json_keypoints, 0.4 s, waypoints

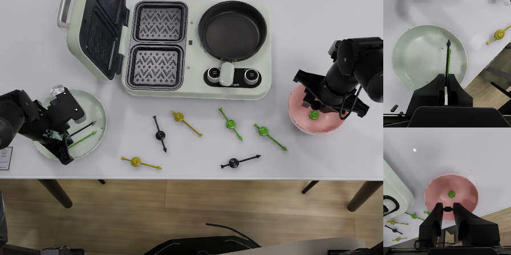R 333 -245 78, 3 6 -100, -50 -87 -7, 20. L 273 313 53, 8 -10 -99, -84 -54 -1, 2. Camera 2 -4 857, 34 4 -94, 0 -100 -4
{"right": {"points": [329.6, -251.5, 197.2, 343.2, -227.3, 78.8, 323.5, -261.7, 76.2]}, "left": {"points": [263.6, 325.9, 172.0, 263.6, 307.4, 52.9, 282.0, 319.3, 53.1]}}

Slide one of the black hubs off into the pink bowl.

{"right": {"points": [335.4, -255.0, 174.3, 351.0, -238.0, 55.3, 335.7, -267.6, 53.8]}, "left": {"points": [267.7, 336.5, 153.6, 264.6, 322.6, 34.1, 281.3, 333.5, 34.0]}}
